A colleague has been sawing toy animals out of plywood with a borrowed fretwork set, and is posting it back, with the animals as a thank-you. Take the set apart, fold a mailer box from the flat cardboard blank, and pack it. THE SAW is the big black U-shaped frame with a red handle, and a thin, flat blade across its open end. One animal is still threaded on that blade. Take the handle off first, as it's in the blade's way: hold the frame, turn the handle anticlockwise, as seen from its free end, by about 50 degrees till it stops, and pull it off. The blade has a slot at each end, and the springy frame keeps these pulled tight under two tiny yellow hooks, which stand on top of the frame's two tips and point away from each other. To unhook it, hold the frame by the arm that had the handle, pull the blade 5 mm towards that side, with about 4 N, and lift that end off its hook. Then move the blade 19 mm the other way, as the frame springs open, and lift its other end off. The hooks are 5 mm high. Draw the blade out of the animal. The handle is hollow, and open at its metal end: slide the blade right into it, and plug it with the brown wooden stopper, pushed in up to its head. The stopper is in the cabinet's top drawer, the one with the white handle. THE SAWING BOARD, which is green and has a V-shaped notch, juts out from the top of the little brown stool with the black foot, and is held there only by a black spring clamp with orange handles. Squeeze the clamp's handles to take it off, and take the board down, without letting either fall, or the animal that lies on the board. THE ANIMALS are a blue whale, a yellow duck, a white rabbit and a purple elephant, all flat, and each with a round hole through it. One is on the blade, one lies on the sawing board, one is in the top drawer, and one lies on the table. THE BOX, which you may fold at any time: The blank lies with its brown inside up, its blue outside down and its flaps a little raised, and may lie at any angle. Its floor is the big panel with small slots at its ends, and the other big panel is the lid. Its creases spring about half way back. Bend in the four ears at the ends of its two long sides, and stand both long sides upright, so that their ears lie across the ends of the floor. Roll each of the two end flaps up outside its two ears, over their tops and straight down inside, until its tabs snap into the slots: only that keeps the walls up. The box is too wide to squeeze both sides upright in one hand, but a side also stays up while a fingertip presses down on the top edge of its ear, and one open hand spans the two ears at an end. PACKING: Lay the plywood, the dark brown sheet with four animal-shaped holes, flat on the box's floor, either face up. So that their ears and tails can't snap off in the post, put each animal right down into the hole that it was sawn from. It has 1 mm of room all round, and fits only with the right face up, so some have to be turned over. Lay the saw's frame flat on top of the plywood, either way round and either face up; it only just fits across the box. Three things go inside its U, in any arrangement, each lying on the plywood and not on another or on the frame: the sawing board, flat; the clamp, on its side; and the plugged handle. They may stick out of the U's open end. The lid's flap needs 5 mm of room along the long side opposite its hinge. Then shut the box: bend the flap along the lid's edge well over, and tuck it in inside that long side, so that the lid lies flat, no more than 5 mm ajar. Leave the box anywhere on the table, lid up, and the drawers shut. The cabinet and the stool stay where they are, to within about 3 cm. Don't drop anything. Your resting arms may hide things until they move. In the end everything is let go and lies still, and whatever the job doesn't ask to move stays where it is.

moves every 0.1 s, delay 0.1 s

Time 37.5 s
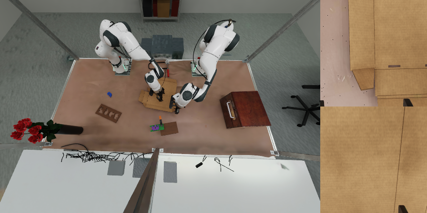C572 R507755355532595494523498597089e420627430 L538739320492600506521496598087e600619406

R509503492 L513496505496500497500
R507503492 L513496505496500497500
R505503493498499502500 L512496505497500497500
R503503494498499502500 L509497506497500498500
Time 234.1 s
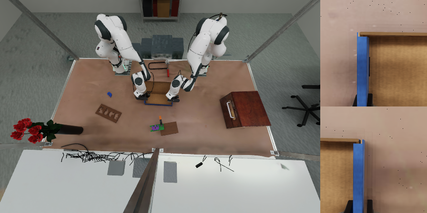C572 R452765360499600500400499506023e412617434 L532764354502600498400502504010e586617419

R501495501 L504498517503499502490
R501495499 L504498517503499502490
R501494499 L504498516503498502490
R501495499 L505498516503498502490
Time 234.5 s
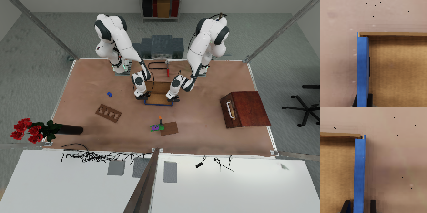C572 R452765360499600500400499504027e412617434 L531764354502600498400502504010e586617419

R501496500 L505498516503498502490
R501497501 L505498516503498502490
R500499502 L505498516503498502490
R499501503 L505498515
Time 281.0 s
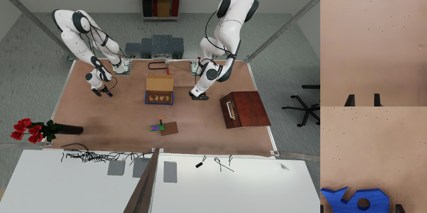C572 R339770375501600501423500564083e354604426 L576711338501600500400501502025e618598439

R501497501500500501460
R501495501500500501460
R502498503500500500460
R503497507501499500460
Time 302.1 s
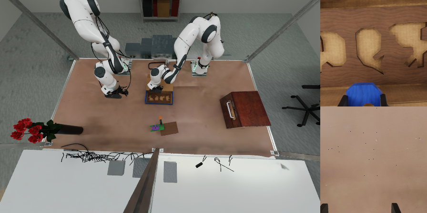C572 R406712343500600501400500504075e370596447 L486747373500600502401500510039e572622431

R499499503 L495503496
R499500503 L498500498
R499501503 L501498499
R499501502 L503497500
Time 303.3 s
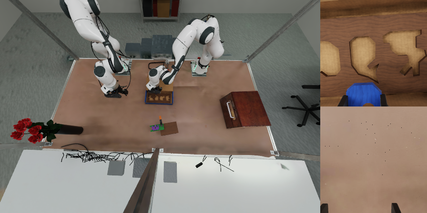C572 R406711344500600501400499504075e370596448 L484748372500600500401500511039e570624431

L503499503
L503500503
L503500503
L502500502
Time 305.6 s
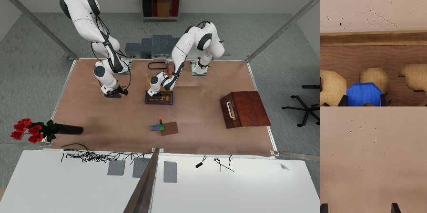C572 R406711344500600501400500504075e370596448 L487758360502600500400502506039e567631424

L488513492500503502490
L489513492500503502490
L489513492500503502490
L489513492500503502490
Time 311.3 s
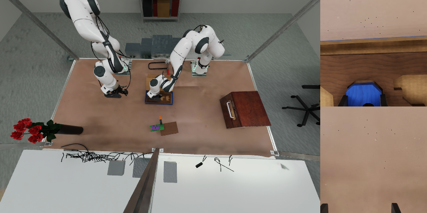C572 R406711344500600501400500504075e370596448 L485765359501600500400501508039e564637422

hold
hold
hold
hold
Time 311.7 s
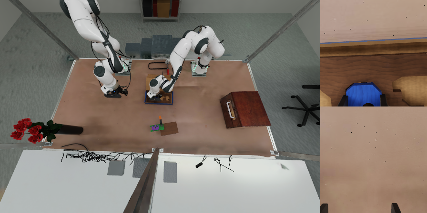C572 R406711344500600501400500504075e370596448 L484765358500600500400500509039e564638422

hold
L501499500501500500514
L501499500501500500508
L501499500501500500508
hold
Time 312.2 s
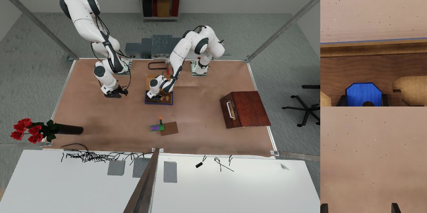C572 R406711344500600501400500504075e370596448 L484765358500600500400500508048e564638422

hold
hold
hold
hold
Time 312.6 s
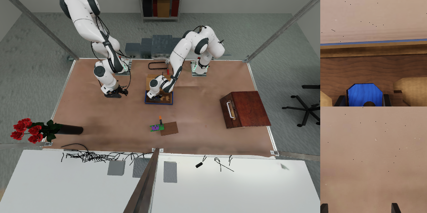C572 R406711344500600501400500504075e370596448 L484765358500600500400500508046e564638422

hold
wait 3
L500489501
L500478501
L501468503
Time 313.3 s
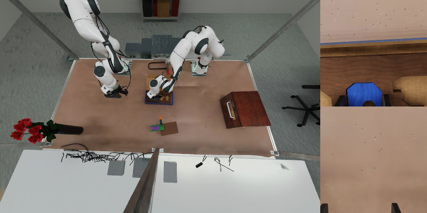C572 R406711344500600501400500504075e370596448 L484765358500600501400500509046e564637422

L503461505
L505456515
L508454525
L510467524
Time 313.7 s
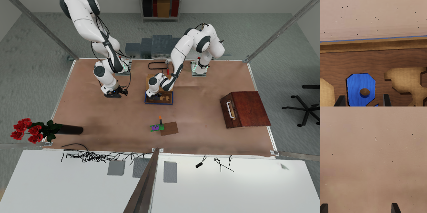C572 R406711344500600501400500504075e370596448 L482755359499600502400499509046e566633423

L513480520
L514492513498498498500
L514499508498498497500
L512501505497498497500
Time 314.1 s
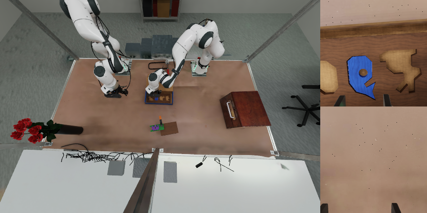C572 R406711344500600501400500504075e370596448 L483748364498600503401498510046e569628426

L510500504497498498500
L508498502497498498500
L506496500497499499500
L504496498
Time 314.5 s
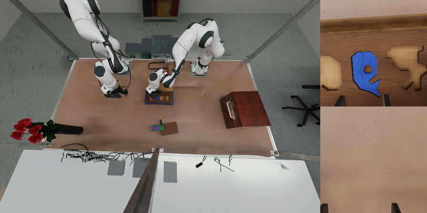C572 R406711344500600501400500504075e370596448 L484749365500600503400500509046e569627426

L502497498
L501499498
L500501498
L499502498
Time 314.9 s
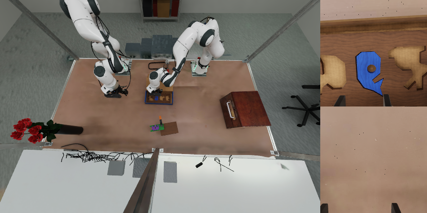C572 R406711344500600501400500504075e370596448 L485748365500600501400500509046e570626427

L499502499
L498502499
L498502499
L498502499
L498502499
L498502499
L498502499
L498502499
L498502499
L498502499
L498501499
L498500499
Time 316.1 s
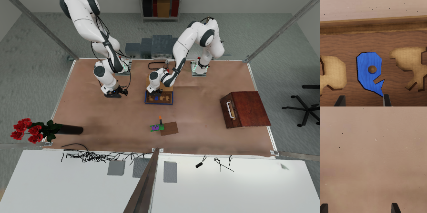C572 R406711344500600501400500504075e370596448 L486749365500600501400500509046e570626427

L498499499
L498499499
L498499499
hold
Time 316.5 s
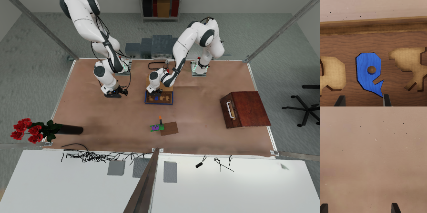C572 R406711344500600501400500504075e370596448 L485748364500600500400500509046e570626427

hold
hold
hold
hold
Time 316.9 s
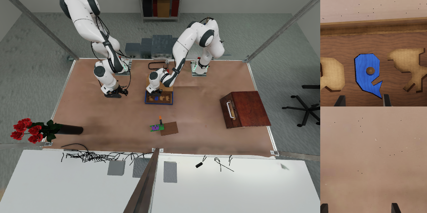C572 R406711344500600501400500504075e370596448 L485749364500600500400500509046e570626427

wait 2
L501479501
L501458501
L501439501500500500518
L504426501500499500518
L506421501500499500517
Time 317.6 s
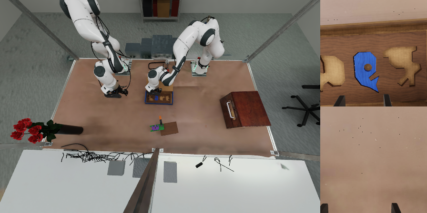C572 R406711344500600501400500504075e370596448 L483740364500600501401500510053e571624428

L508422502500498500505
L507426502
L507429502
L506452501
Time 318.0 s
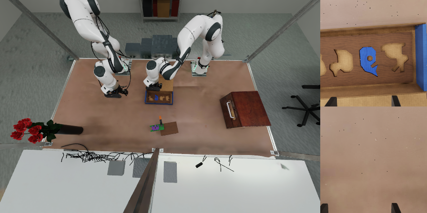C572 R406711344500600501400500504075e370596448 L484714364500600501401500510064e577617431

L505473500
L504491500
L504501500
L504502500
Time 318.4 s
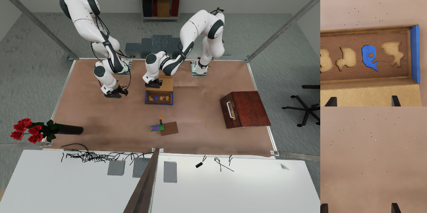C572 R406711344500600501400500504075e370596448 L484707364500600501400500510064e580615432

L503502500
L503501500
L502501500
L502501501
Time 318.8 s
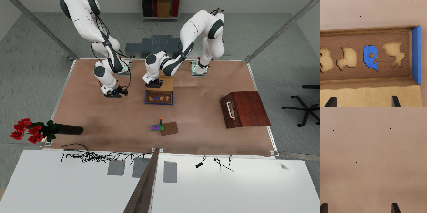C572 R406711344500600501400500504075e370596448 L485707364500600501400500509064e580615432

L501501502
L501500502
hold
hold
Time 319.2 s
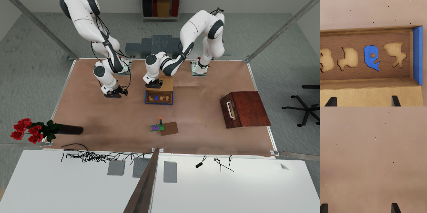C572 R406711344500600501400500504075e370596448 L485707364500600501400500508064e580615431

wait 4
L501500501e502499500
L501502502502498501500e502499499
L501505504505495503500e503499497
L501509507508491504500e505499494
L500513511513487507500e506499491
L498516515517483509500e507500489
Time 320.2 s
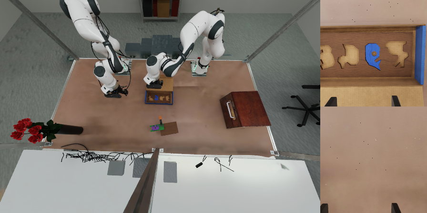C572 R406711344500600501400500504075e370596448 L486710365499600506400499502064e581615430

L497517516520479510500e509500487
L496516516522476511500e510500485
L493514516525473512500e511501483
L491511514527470513500e513501482
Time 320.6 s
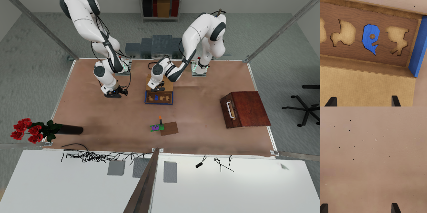C572 R406711344500600501400500504075e370596448 L486714369490597522402494483064e583615427

L489508511529467513500e514502480
L488504506530464513500e516502479
L486500500532462513500e517502479
L486495494533460513500e519503478
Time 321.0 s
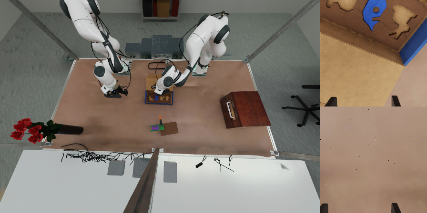C572 R406711344500600501400500504075e370596448 L485716373466583544417494445064e588615420

L486491486535459513500e520503478
L488488478536457513500e521503478
L490485470538456513500e523504478
L494483461539456512500e524504479
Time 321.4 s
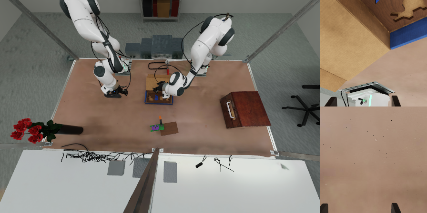C572 R406711344500600501400500504075e370596448 L482713369437560549446511416064e595615415

L499481454539456513500e525504480
L504480446540456513500e527504481
L511481441540457513500e528503482
L517483437540458514500e528503484
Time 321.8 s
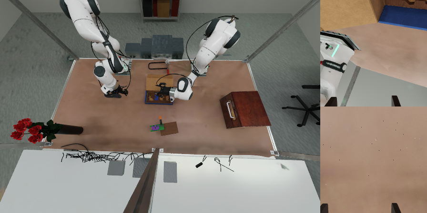C572 R406711344500600501400500504075e370596448 L483708359415537537478539411064e602615410

L524485433539459514500e529503485
L530488432538460514500e529503487
L535491433538461515500e529503488
L540494434536463515500e528503490
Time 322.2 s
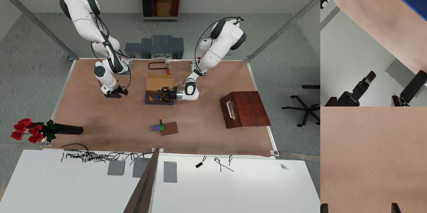C572 R406711344500600501400500504075e370596448 L490703341402516510504570429064e610615407

L544497438535465515500e527503491
L546500441533467515500e526503492
L547502445530469515500e525503493
L546504450528471514500e524503494
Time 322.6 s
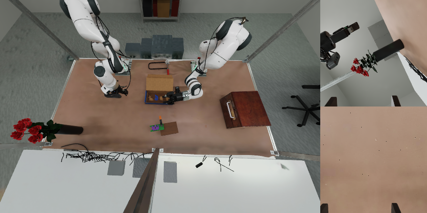C572 R406711344500600501400500504075e370596448 L503702326402504480512591460064e618615405

L545505456525474514500e522503495
L542506461522476513500e520503496
L538506466519479511500e517503496
L533506470516482510500e514503496
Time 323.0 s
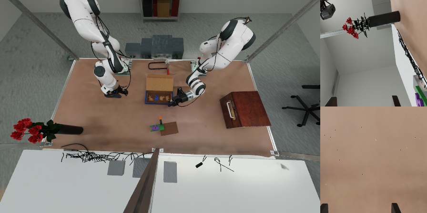C572 R406711344500600501400500504075e370596448 L516703315410501457506599488064e625614405

L527505475513485508500e512503496
L520504479509488506500e508503496
L514503483506491504500e506504496
L510502485504493503500
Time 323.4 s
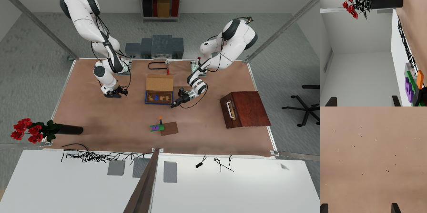C572 R406711344500600501400500504075e370596448 L521704312413501450502600497064e627614405

L508501486503494503500
L507501486502494503500
L507501486502494502500
L508501486502494502500
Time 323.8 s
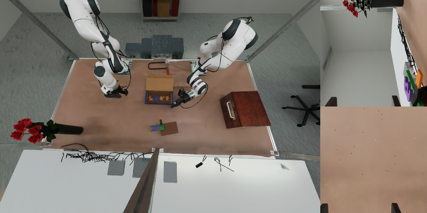C572 R406711344500600501400500504075e370596448 L521704312414501448501600499064e627614405

L506501488501495502500
L504501490500497501500
L501501493
L499500495
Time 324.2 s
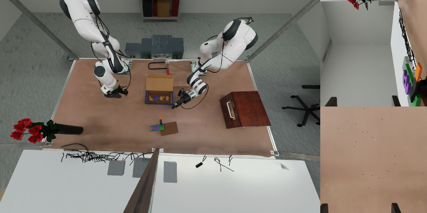C572 R406711344500600501400500504075e370596448 L523705310416501445500600502064e628615405

L498499496
L498499498
hold
hold
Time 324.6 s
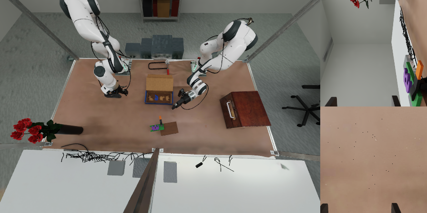C572 R406711344500600501400500504075e370596448 L523705309417500445499600501064e628615404

hold
hold
R509502488496493497514 L497510499
R518504476492487493514 L494520497
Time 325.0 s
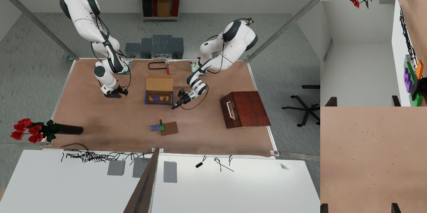C572 R406711344500600501400500503075e370596447 L523705308417500445500600500064e628616403

R525506466489482490513 L491529495
R528508463489480489500 L489535493
R528509461488480490500 L488538491
R529508460488479490500 L488538491
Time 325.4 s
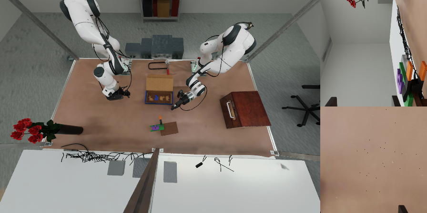C572 R413712334510599490402509485089e371597444 L521711308417501444500600501064e629620399

R530508460488479490500 L488537491
R530507460488479489500 L488535492
R530506459488479489500 L488534493
R531506459487479489500 L487534494
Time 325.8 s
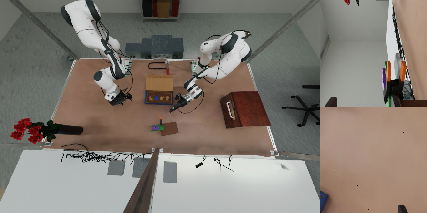C572 R421715323524595482409516462089e372600436 L519722305418501443500600502064e628629392

R532505458487479490500 L487534495499503500500
R531505458487479489500 L486534495498503500500
R531505457487480489500 L489524497498503500500
R530504456487480489500 L492515500498504500500
